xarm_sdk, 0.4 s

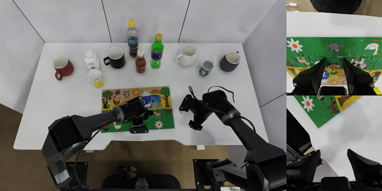R 214 -252 83, -2 0 -100, 87 -49 -2, 80. L 247 13 18, 15 1 -99, -5 100 0, 49. Camera 0 -8 850, 39 -1 -92, -1 -100 0
right.set_servo_cartesian([214.2, -252.0, 83.3, -178.7, 0.5, 60.8])
right.set_gripper_position(681)
left.set_servo_cartesian([247.2, 13.2, 17.5, 180.0, 8.5, -177.4])
left.set_gripper_position(416)

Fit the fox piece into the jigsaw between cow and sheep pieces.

right.set_gripper_position(673)
left.set_servo_cartesian([247.2, 13.2, 20.5, 180.0, 8.5, -177.4])
left.set_gripper_position(544)
